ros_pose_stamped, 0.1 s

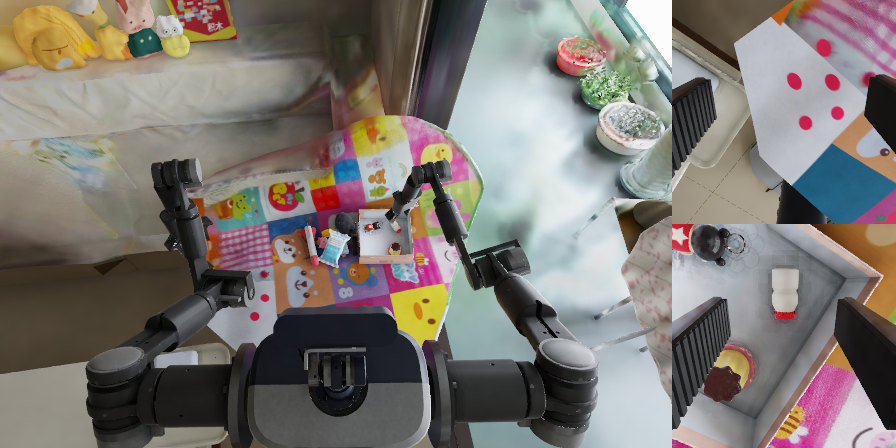R 659 -218 114, 17 4 -98, 50 -87 5, 56. L 457 430 312, -6 6 -100, 67 -73 -8, 74. Camera -98 -9 1417, 49 1 -87, -1 -100 -2
right_pose: {position: {x: 0.6587, y: -0.2176, z: 0.1145}, orientation: {x: 0.962, y: 0.258, z: 0.088, w: 0.003}}
right_gripper: {position: 0.0557}
left_pose: {position: {x: 0.4571, y: 0.4297, z: 0.3115}, orientation: {x: -0.931, y: -0.363, z: 0.019, w: 0.037}}
left_gripper: {position: 0.0742}

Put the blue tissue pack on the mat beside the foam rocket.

right_pose: {position: {x: 0.6587, y: -0.2177, z: 0.1145}, orientation: {x: 0.962, y: 0.257, z: 0.087, w: 0.003}}
right_gripper: {position: 0.0576}
left_pose: {position: {x: 0.4709, y: 0.4245, z: 0.3070}, orientation: {x: -0.941, y: -0.336, z: 0.007, w: 0.038}}
